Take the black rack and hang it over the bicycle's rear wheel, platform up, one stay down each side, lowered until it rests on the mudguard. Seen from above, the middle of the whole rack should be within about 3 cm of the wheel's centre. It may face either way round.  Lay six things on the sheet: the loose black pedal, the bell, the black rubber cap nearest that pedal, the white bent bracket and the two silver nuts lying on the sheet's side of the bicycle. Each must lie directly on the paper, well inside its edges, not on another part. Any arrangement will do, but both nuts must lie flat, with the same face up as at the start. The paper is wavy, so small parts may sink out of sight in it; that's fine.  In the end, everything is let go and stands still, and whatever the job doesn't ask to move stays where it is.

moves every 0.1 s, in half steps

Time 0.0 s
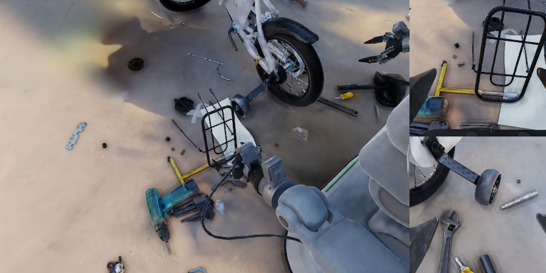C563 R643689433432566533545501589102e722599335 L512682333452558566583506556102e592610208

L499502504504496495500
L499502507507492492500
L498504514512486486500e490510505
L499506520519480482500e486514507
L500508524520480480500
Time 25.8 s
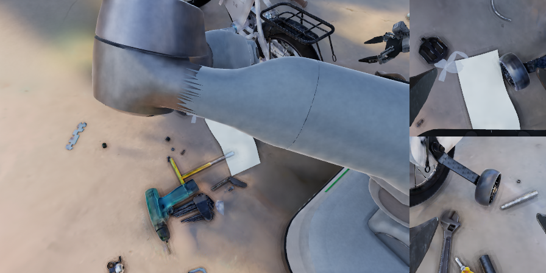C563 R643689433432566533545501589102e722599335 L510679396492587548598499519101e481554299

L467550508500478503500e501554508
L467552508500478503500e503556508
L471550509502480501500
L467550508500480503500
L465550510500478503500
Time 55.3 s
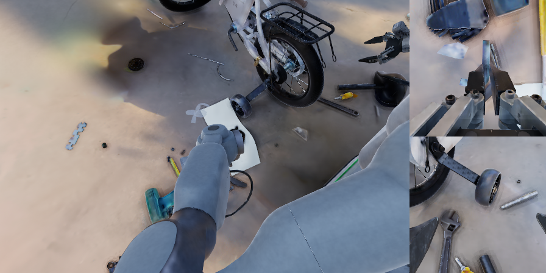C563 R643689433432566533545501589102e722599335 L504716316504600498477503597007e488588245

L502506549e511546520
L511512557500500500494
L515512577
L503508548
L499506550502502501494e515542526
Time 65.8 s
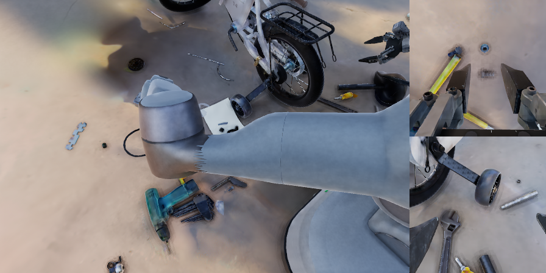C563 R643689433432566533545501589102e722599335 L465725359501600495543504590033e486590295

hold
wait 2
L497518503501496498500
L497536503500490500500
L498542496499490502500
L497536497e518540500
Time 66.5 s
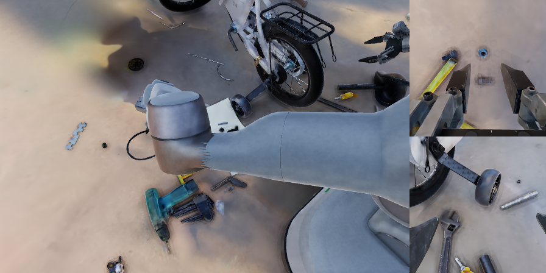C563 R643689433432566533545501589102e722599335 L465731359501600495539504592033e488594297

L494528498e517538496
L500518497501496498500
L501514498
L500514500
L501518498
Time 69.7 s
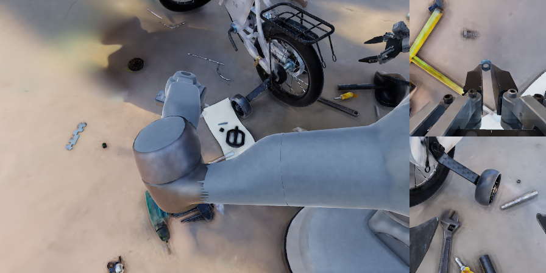C563 R643689433432566533545501589102e722599335 L482721359502600496537503593010e486594284

hold
hold
hold
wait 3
L520504499
L541506499
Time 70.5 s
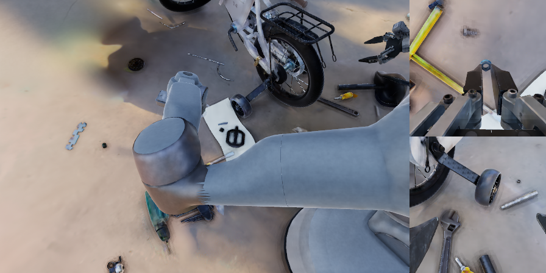C563 R643689433432566533545501589102e722599335 L484721358501600496537503593010e486595283

L565510498
L574510498
L582512497e515530492
L554508499e514528491
L555508500
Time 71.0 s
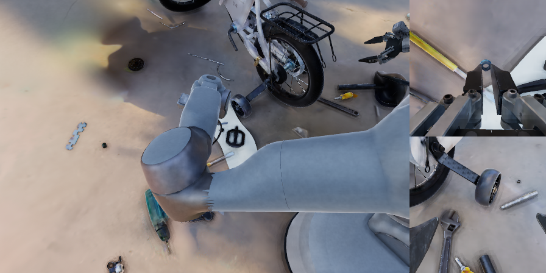C563 R643689433432566533545501589102e722599335 L499723357501600496537504593010e488600282

L560506501
L581510501
L555506500
L552508498
L558510497
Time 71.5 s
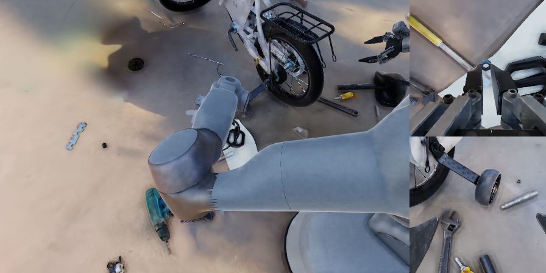C563 R643689433432566533545501589102e722599335 L513725358501600496536503593010e490603283

L582512497e520532504
L552506498e516524500
L554506499
L560508501
L582512500
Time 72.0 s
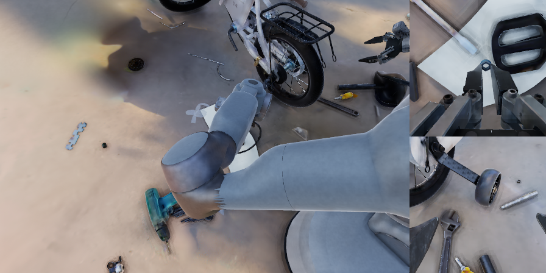C563 R643689433432566533545501589102e722599335 L528727357501600496537503593010e494609285

L552508498
L538516496
L538526499
L539542497
L524550497
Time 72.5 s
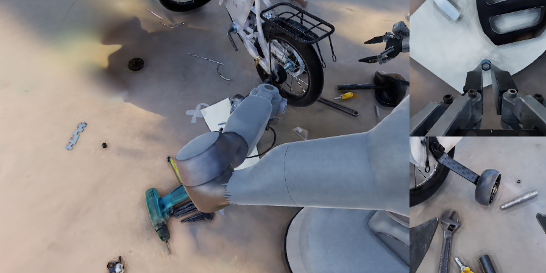C563 R643689433432566533545501589102e722599335 L539733357502600496537503593010e499614288

L504542495
L500532497
L497516500500500500514
L500506500500500500512
L502474501500500500509
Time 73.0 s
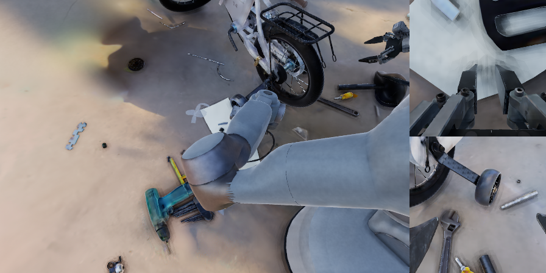C563 R643689433432566533545501589102e722599335 L539738356502600495537504593019e501616289

L500448500
L519430511501500498508
L541424517501500498507
L565430522501502498515
L574438525503502500512
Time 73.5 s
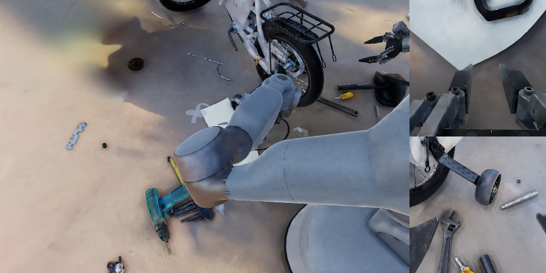C563 R643689433432566533545501589102e722599335 L547722358501600495536505593033e498613290

L549464516503502497508
L518486507e497492513
L496498502e493490508
L496500505
hold
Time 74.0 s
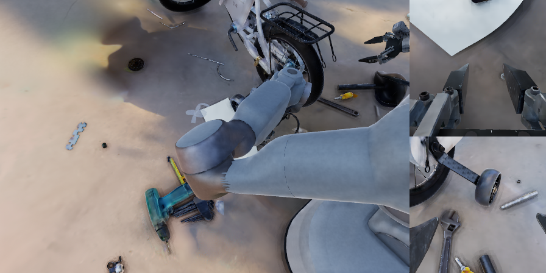C563 R643689433432566533545501589102e722599335 L551719359502600496537503593037e499612293

hold
hold
hold
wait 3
L506502502502506501500e503500505
L521506510502522501500e507502517
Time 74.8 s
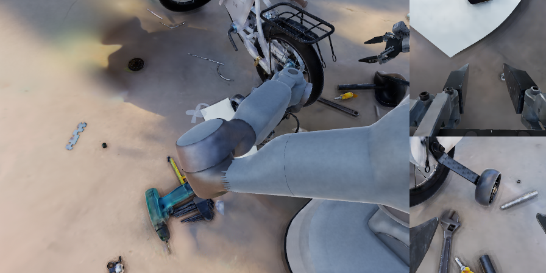C563 R643689433432566533545501589102e722599335 L552719360502600496541503591037e499612295

L539512516501542498500e515506532
L551518518501556498500e520506541
L552522513502564501500e523504547
L553520509500566503500e525504548
L544518504499560502500e524502542
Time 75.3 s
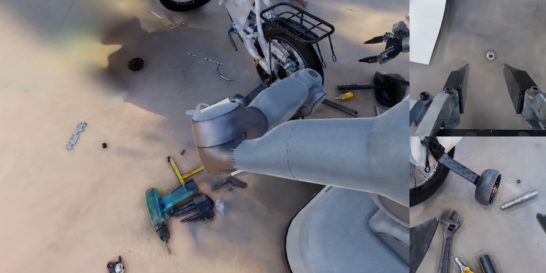C563 R643689433432566533545501589102e722599335 L566723364500600497582502557037e505613305

L531514501499548502500e519502533
L514510499497528503500e513500522
L506504500499510502500e506500511
hold
hold
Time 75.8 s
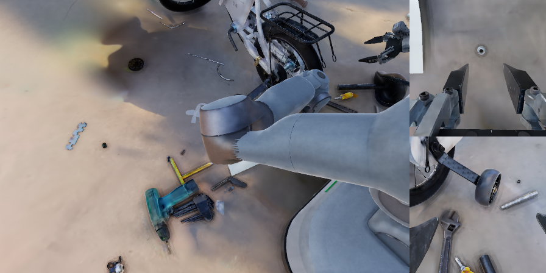C563 R643689433432566533545501589102e722599335 L569725364499600496591503541037e507614309

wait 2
L497518497500502500500
L497536497500504500500
L497542495
L500536494
L501530496499502502500
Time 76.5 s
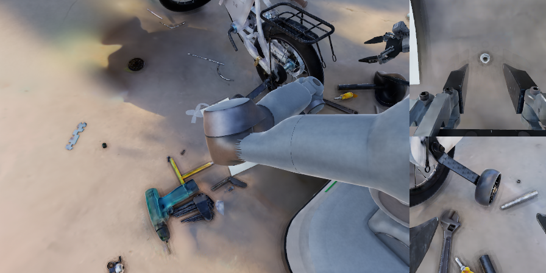C563 R643689433432566533545501589102e722599335 L568732364498600496592503539037e509616309

L501518496
L505514497e510516488
L501514498e510518485
L504516495
L500516497
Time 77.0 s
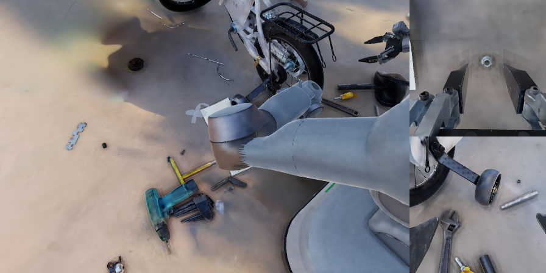C563 R643689433432566533545501589102e722599335 L568736364498600496592504539037e511618308

L503516500
L504514498
L503510497
L503504497
L505502497
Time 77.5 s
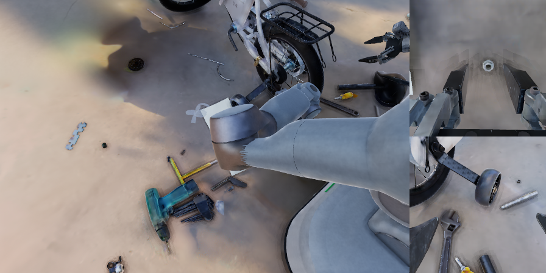C563 R643689433432566533545501589102e722599335 L568738364498600496592504539037e512619308

L505500497
L505500497
L504500498
L504500498
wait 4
L503506500
L503512500
L500510500500500500463
L496506499500500500463
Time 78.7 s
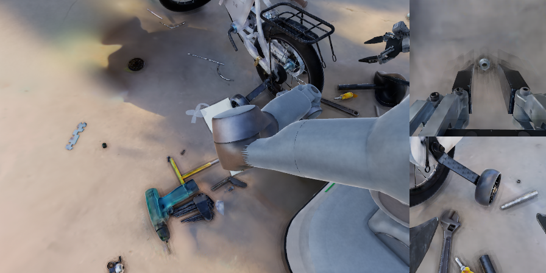C563 R643689433432566533545501589102e722599335 L569740364498600496592503538018e513620308

L497502500500500500475
L496502499500500500491
L496502499500498500491
L496502499500498500491
L494480500
L494458500
L476438495
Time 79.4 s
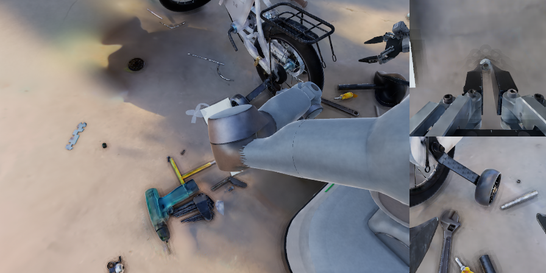C563 R643689433432566533545501589102e722599335 L568735362498600495592504539010e510618306

L458432485
L440436477e443466450
L442440476e447464448
L466464487
L492484501
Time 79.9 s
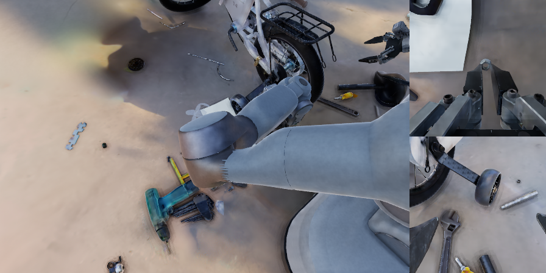C563 R643689433432566533545501589102e722599335 L555723357498600496592504539010e499610297

L507494504
L503498503
hold
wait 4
L475510489
L450520475
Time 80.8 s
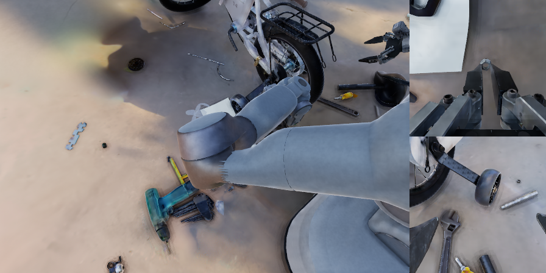C563 R643689433432566533545501589102e722599335 L553724356499600496592502538010e498610296

L431526464
L454518476
L463524481
L463534481
L462550477e497498497
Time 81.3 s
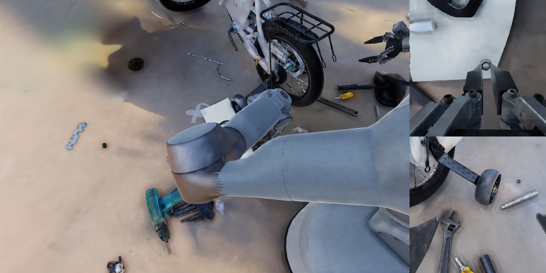C563 R643689433432566533545501589102e722599335 L542730352499600497592502539010e495608290

L476556482e505504510
L487546491
L490534494
L498520493499500502514
L498508496499500502512
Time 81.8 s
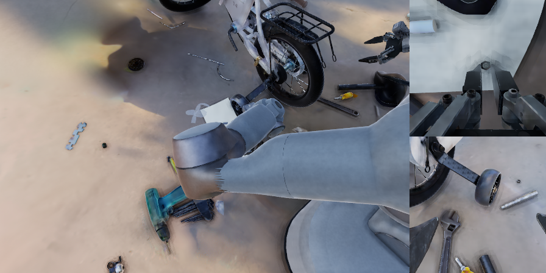C563 R643689433432566533545501589102e722599335 L540738350498600496592503538015e495608291

L500478497500500500509
L498452496
L484432488500500500517
L471426478501500498517e458444472
L454432465500500500536e456436456
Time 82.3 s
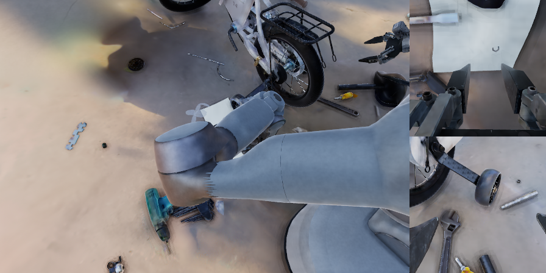C563 R643689433432566533545501589102e722599335 L536724347498600496592503539039e490601287

L447440457500500500528
L470468471500500500517
L494492489500500500505
L507500498
hold
